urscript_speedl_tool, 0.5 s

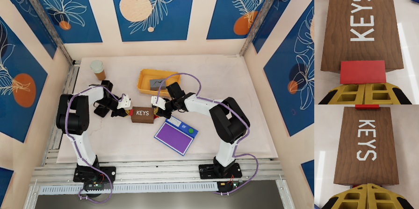R -20 889 473, -71 70 6, 8 -1 100, 0. L -175 916 480, 68 72 -10, -8 -6 -99, 0. Camera 961, -2 86 51, 100 2 0

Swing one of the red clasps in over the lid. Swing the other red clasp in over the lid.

speedl(in_tool([-0.005, -0.006, -0.079, 0.00, 0.00, 0.00]), a=5) # right
rq_move(255) # right
speedl(in_tool([-0.003, 0.002, -0.081, -0.01, -0.01, 0.01]), a=5) # left
rq_move(254) # left
